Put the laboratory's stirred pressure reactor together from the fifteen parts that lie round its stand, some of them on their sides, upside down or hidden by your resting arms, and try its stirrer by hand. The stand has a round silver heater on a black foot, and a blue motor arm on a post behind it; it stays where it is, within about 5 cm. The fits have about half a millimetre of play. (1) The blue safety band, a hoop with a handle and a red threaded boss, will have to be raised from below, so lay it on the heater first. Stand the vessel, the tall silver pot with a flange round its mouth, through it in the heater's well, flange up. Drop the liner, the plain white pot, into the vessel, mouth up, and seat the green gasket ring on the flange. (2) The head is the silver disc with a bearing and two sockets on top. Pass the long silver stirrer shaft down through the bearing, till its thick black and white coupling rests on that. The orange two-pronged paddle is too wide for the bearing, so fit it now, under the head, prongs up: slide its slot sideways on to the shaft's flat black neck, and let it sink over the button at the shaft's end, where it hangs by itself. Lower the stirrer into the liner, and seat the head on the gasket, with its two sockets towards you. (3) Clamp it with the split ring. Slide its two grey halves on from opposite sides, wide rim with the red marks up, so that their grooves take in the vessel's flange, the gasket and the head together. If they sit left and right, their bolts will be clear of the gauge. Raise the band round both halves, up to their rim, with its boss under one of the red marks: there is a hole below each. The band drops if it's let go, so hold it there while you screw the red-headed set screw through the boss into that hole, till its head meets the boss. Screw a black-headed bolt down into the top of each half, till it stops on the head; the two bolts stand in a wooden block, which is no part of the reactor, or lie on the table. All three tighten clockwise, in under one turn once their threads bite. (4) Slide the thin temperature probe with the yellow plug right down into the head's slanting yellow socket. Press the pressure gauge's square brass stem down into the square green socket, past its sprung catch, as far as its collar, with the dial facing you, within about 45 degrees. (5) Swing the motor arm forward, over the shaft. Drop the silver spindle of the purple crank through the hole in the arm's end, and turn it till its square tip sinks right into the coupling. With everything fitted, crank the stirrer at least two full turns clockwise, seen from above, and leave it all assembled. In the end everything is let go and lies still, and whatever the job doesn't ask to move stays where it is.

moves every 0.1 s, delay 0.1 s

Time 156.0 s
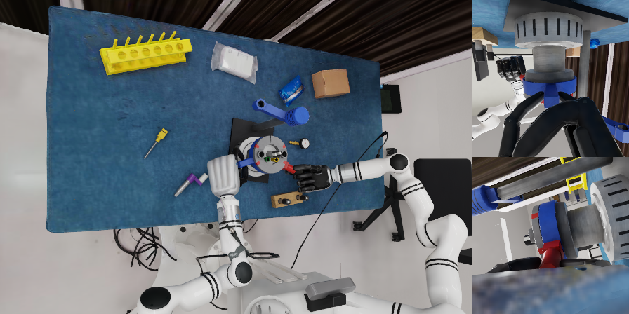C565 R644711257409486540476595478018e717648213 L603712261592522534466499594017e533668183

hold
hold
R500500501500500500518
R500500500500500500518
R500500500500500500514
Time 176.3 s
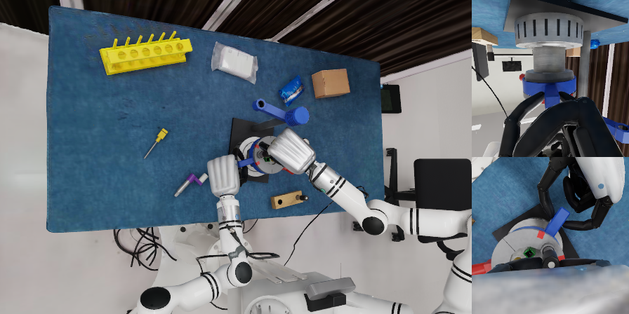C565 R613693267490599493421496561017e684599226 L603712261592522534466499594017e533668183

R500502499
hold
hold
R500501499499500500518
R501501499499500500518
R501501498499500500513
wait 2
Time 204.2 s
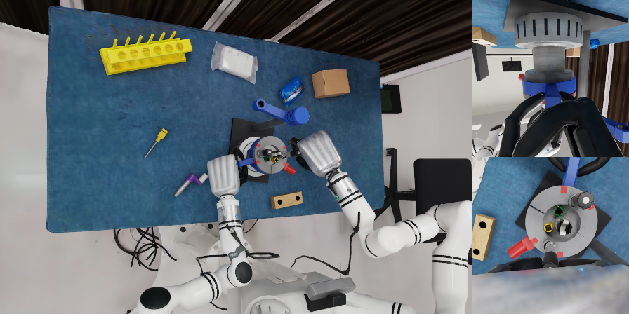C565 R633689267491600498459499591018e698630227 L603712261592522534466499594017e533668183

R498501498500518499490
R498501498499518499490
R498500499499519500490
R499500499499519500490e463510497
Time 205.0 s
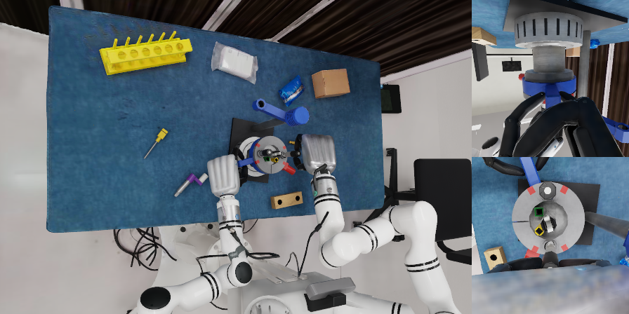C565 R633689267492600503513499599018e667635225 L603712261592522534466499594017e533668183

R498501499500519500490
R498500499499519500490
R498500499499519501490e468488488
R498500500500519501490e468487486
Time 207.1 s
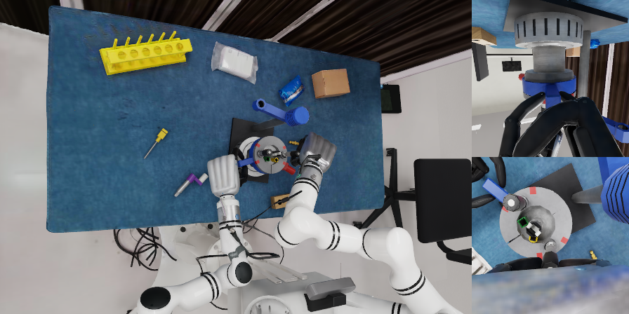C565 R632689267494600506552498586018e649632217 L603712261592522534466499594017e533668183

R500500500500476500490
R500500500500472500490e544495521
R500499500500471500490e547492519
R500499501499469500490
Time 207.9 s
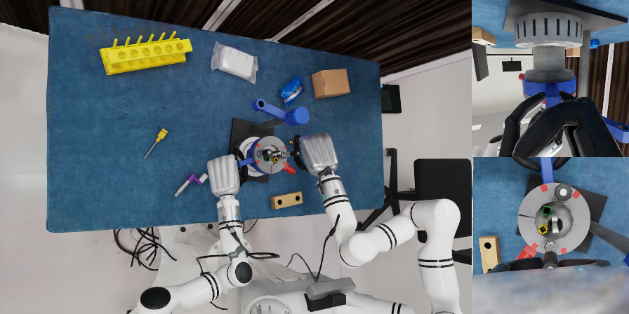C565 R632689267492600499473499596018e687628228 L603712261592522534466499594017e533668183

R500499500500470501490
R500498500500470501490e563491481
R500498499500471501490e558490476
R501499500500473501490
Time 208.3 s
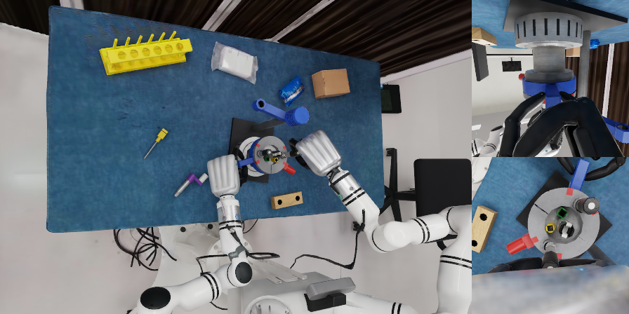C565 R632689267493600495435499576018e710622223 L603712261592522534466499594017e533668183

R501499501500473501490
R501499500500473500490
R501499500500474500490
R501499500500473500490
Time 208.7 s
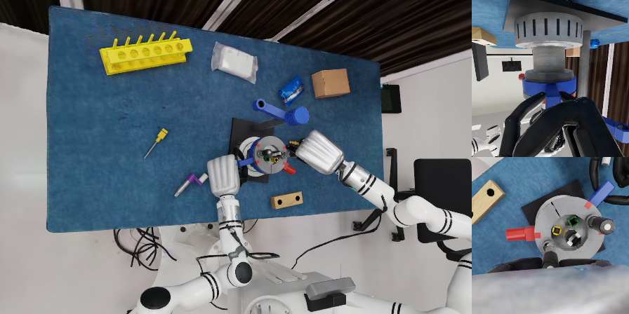C565 R631688267495600493411499546018e721615217 L603712261592522534466499594017e533668183

R502499501500472500490
R501499501500472500490
R501499501501472499490
R501500501501475499490
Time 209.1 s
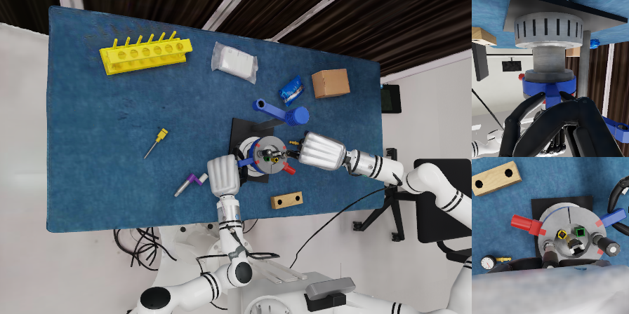C565 R632688267498600491400498508018e717612219 L603712261592522534466499594017e533668183

R500501501500477500490
R499501501500482500490
R498501500500486500490
R499501500501491499490
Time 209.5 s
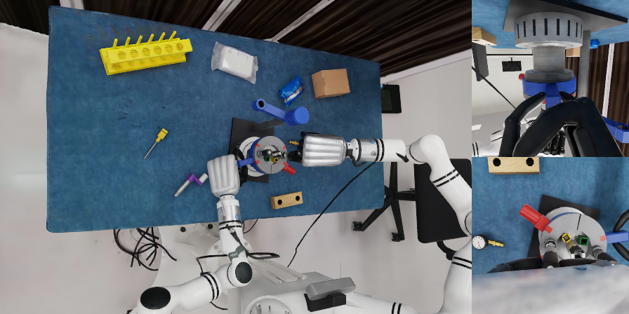C565 R632687267500600490402498482018e709616224 L603712261592522534466499594017e533668183

R499502501501495499490
hold
hold
hold
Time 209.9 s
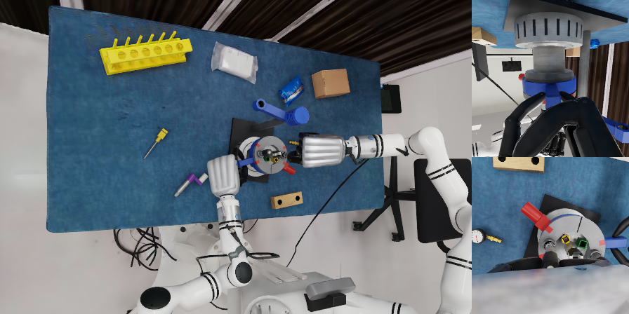C565 R632688267500600490403498478018e705618226 L603712261592522534466499594017e533668183

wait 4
R501501500
R502502499
R501505499
R501507500
R501506500
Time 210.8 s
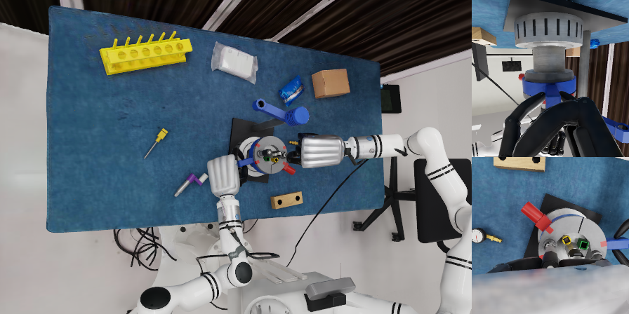C565 R632689267500600491403498477018e705618226 L603712261592522534466499594017e533668183

R500500500
hold
hold
hold
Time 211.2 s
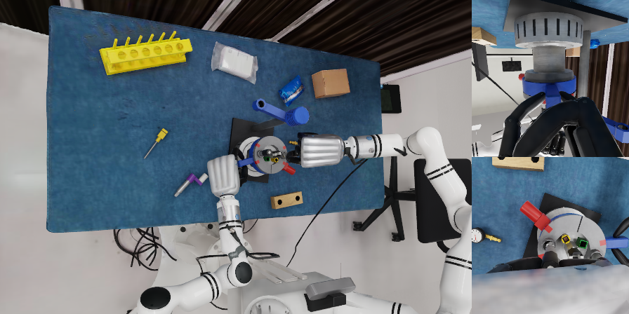C565 R631689268500600491403498477018e706618225 L603712261592522534466499594017e533668183

hold
R501501499501505500490
R502501499501511500490
R503501499501516500490
R502500500500519500490
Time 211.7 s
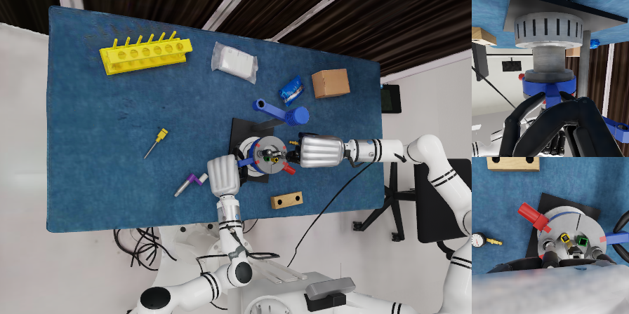C565 R632689267499600492400499490018e712615223 L603712261592522534466499594017e533668183

R502500500500520500490
R502500500500520500490
R502499500500520500490
R502499500500520500490
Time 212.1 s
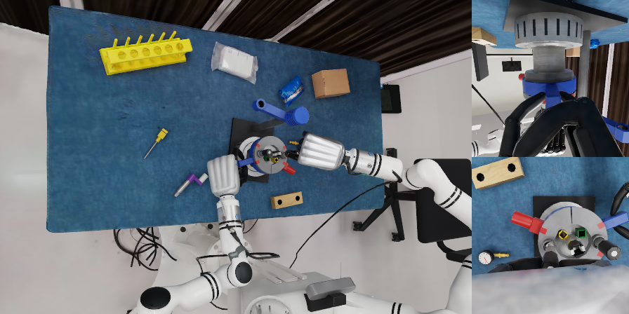C565 R632689267497600493402499519018e720612218 L603712261592522534466499594017e533668183

R502500500500520500490
R501500500500520500490
R501501500500520500490
R500501499500520501490
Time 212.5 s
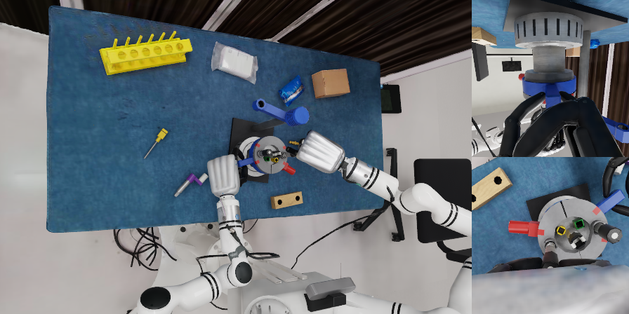C565 R632689267496600494411499545018e722616216 L603712261592522534466499594017e533668183

R500501499500520501490
R499501500499520501490
R499502500500520500490
R499502499500519500490
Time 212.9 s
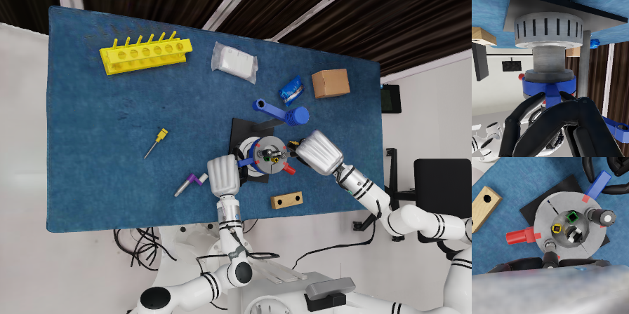C565 R633690267494600495428499569018e717625220 L603712261592522534466499594017e533668183

R499502499500519500490
R499501499500520500490e465525513
R499502499500519500490e461525511
R499503499500520500490
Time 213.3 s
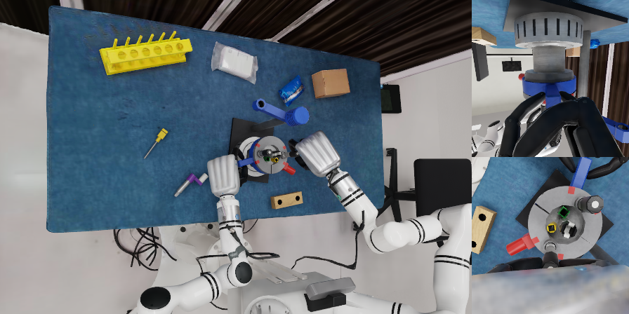C565 R633690267492600497450498586018e704633224 L603712261592522534466499594017e533668183

R499503499500520500490
R499502499500519500490
R499503500499519500490
R499503500499520500490
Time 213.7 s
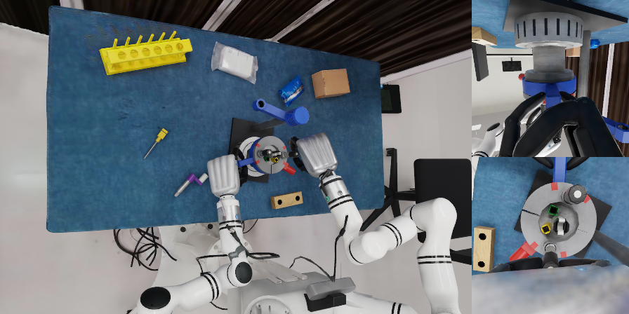C565 R633691267492600499476498597018e688639226 L603712261592522534466499594017e533668183

R499502499500520500490
R499501499499520499490
R499501499499520500490
R499501499500520500490
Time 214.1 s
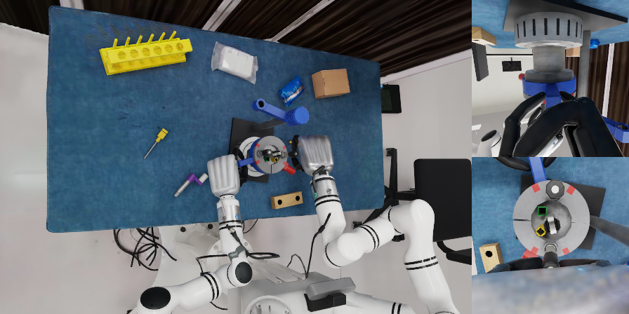C565 R633691267492600502504499600018e672640225 L603712261592522534466499594017e533668183

R499501499500520500490
R499501499499520500490
R499503499499520500490
R499503499500520500490
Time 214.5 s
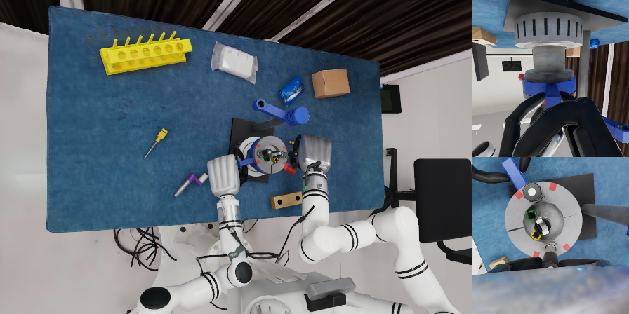C565 R633692267493600504532499595018e658639221 L603712261592522534466499594017e533668183

R499503499500518500490e468486488
R499504499499517500490e469484486
R499502500499509500490
R499502500500503501490
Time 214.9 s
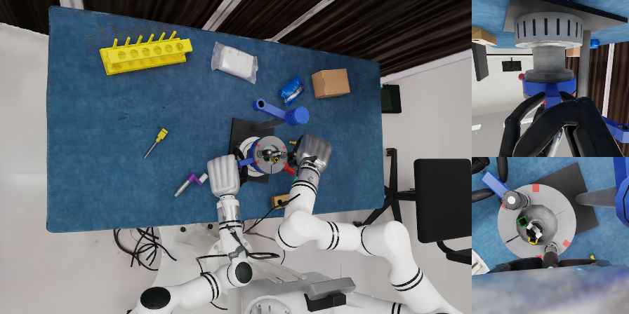C565 R632692267494600505552498585018e648635216 L603712261592522534466499594017e533668183

hold
R500502500
R500500500
hold
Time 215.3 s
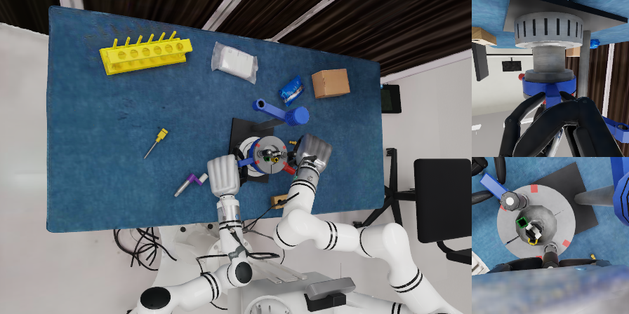C565 R632692267494600506552498585018e647635215 L603712261592522534466499594017e533668183

hold
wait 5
R500500500500500499517
R500500500500500499517
R500500500501500500513
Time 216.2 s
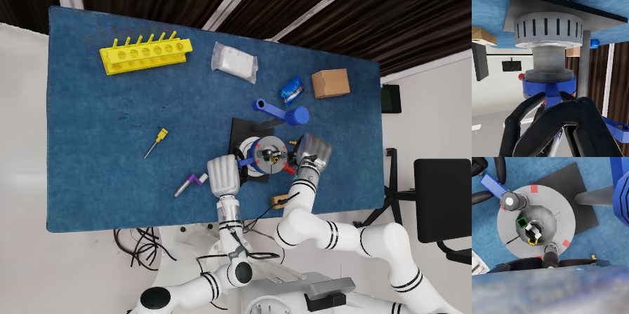C565 R632692267494600505552499585022e647635215 L603712261592522534466499594017e533668183

hold
hold
hold
hold
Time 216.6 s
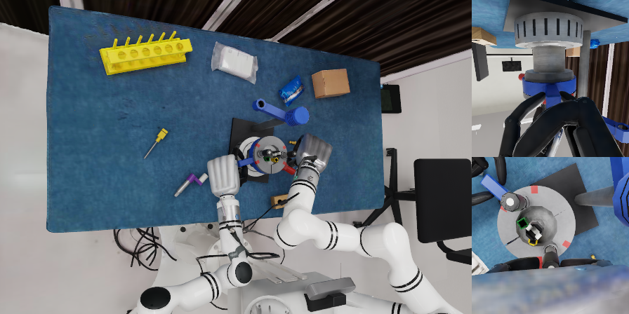C565 R632692267494600506552498585023e649636217 L603712261592522534466499594017e533668183

R500500500499492499500
R500500500498485498500
R501500501497477498500
R501499501497471498500
R501499501497468498500e550492520
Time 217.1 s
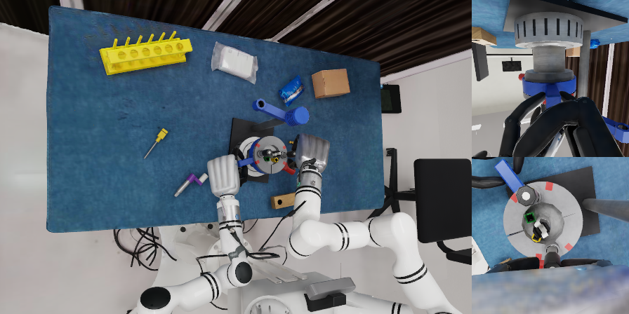C565 R632693267497600500523501597023e660636222 L603712261592522534466499594017e533668183

R501499501497467498500e551488517
R502499502497467497500
R502499501497468498500
R501499501496467498500
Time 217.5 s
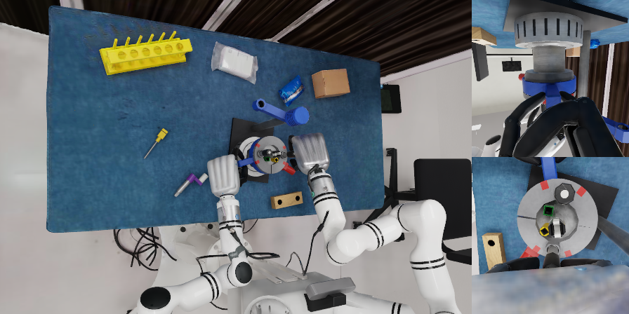C565 R632693267503600495475506597023e681632227 L603712261592522534466499594017e533668183

R502499501496467498500
R502499501496468498500e561488489
R502499501496469498500e556487485
R500498501496472500500
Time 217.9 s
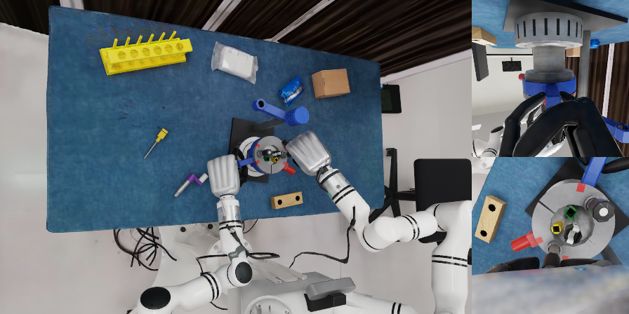C565 R632693267512599492433514573024e703626226 L603712261592522534466499594017e533668183

R501497502497475500500
R502498502498481500500
R502498502498485500500
R502499501498489499500
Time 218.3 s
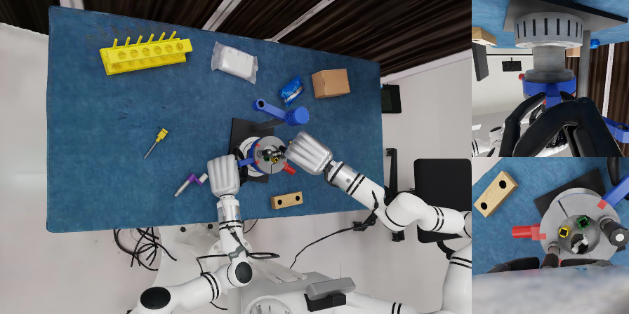C565 R632693267515599493414517548024e713618222 L603712261592522534466499594017e533668183

R501498502499493500500
R500499501500497500500
hold
hold
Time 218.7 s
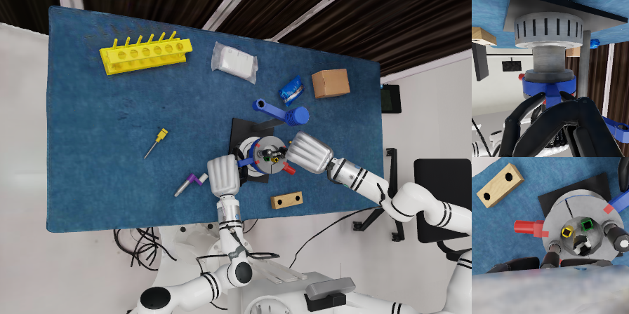C565 R632693267516598493412518543024e714612221 L603712261592522534466499594017e533668183

hold
hold
R500499500500500500473
R500499500500500500473
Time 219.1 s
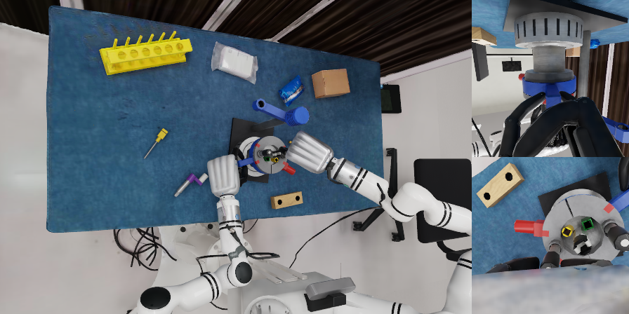C565 R632692267516598493412518543017e714613221 L603712261592522534466499594017e533668183

R500500500500500500488
R500500500500500500488
R500500500500500500488
R500500500499505501490
R501500500499510502490
R501501500500517501490
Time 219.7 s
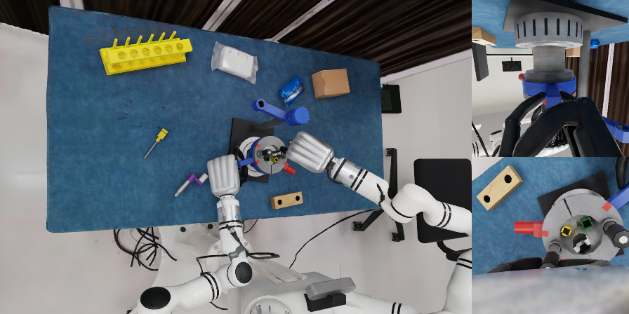C565 R632692267514599491415517549017e712615222 L603712261592522534466499594017e533668183

R500501499500523500490
R499501499500526500490
R499501499501527499490
R499501499501527499490
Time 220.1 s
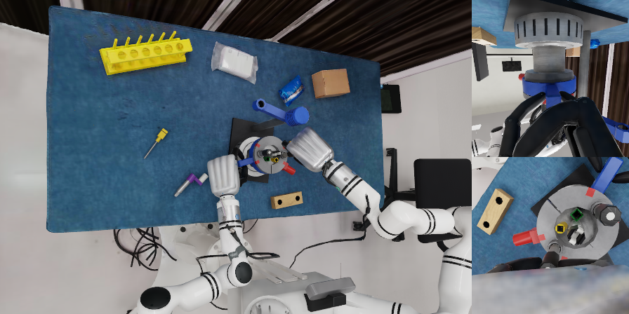C565 R632692267509599486439516577017e703624226 L603712261592522534466499594017e533668183

R499501499500527499490e454517510
R499501499500527499490e452516506
R499501499500527499490
R499501499500527499490
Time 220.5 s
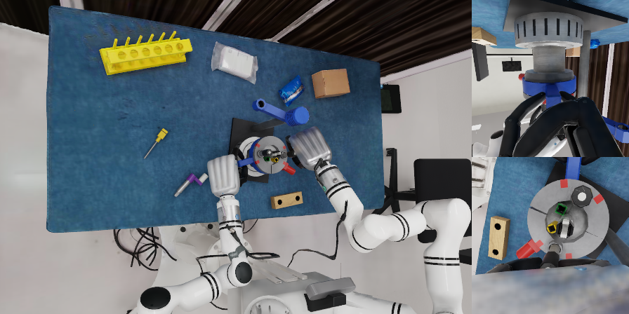C565 R632693267503599484473516595017e684629228 L603712261592522534466499594017e533668183

R499501499500528500490
R499501499500528500490
R499501499500528499490
R499501499500528499490
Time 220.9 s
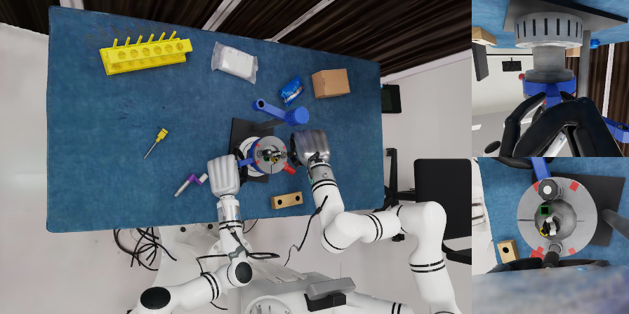C565 R632693267497599484513516598017e666630226 L603712261592522534466499594017e533668183

R499501499500528500490
R499501499500522500490
R499501499500517500490
R499501499500509500490
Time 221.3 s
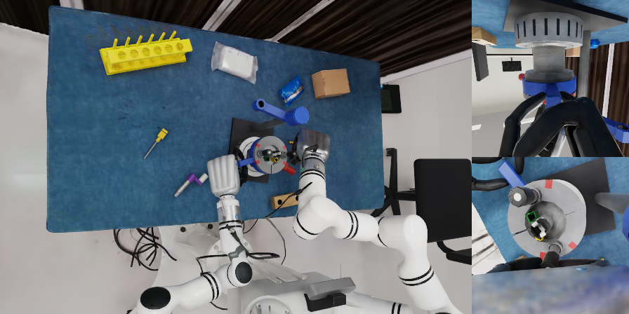C565 R632693267492599486544516588017e653630220 L603712261592522534466499594017e533668183

hold
hold
hold
hold
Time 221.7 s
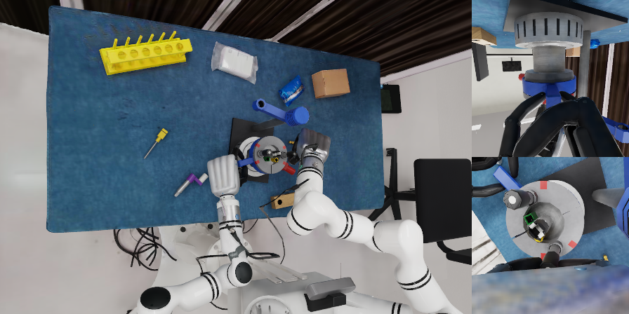C565 R632693267492599487547516587017e650629219 L603712261592522534466499594017e533668183

R499501500500500500518
R499501500500500500518
R499501500500500500514
hold
hold
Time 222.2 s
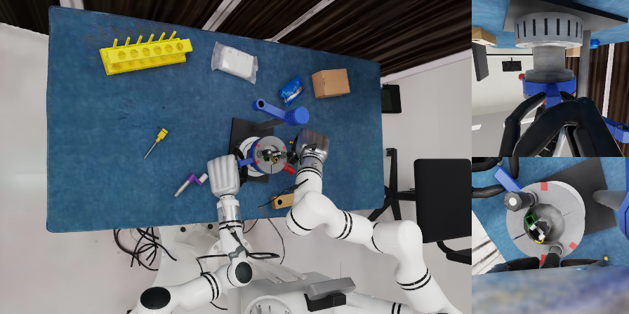C565 R632693267492599487546516587024e650630219 L603712261592522534466499594017e533668183

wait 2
R500499500500492500500
R500499500499485500500
R502499501500476500500
R503499502500469500500
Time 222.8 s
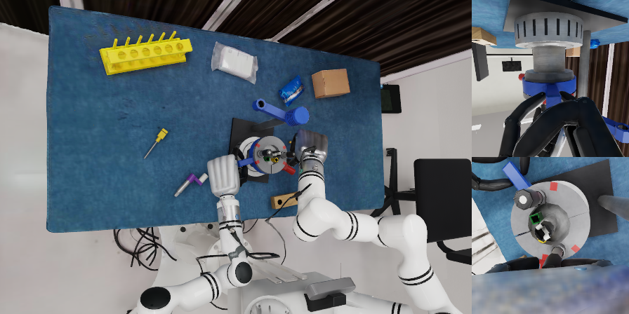C565 R631693267495599485528516595024e659630223 L603712261592522534466499594017e533668183

R503500501500465500500
R502500501500465500500
R502500501500466500500
R502499501500466500500
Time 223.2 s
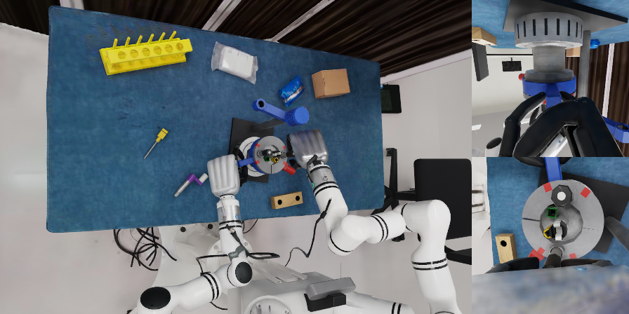C565 R631693267504599483478517596024e681631228 L603712261592522534466499594017e533668183

R503499501500466500500
R503499501500466501500e562498489
R503500501500466501500e560496484
R502500501500467502500
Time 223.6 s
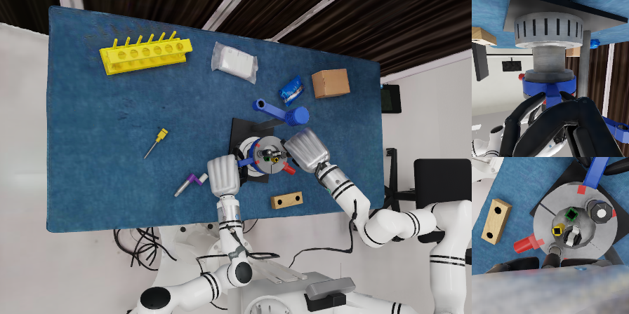C565 R631693267513598488434518573024e703627226 L603712261592522534466499594017e533668183

R502499502500470501500
R503499502499474501500
R502498503499480501500
R503498504500486501500
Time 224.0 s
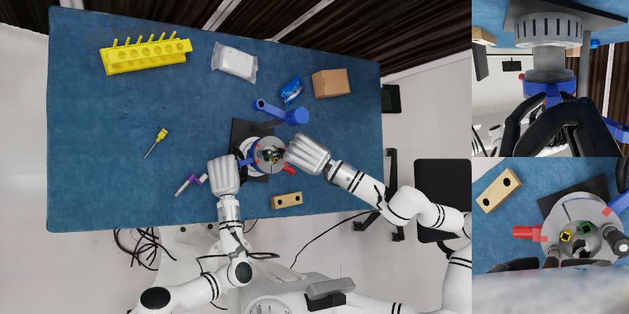C565 R631694266516598492410518541024e715618221 L603712261592522534466499594017e533668183

R502498503500491501500e497475499
R502499502500495500500
hold
hold
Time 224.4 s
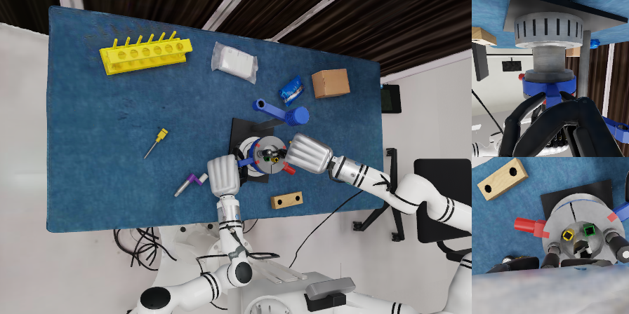C565 R631693267516598494407517532024e714610221 L603712261592522534466499594017e533668183

R502500501
hold
hold
hold
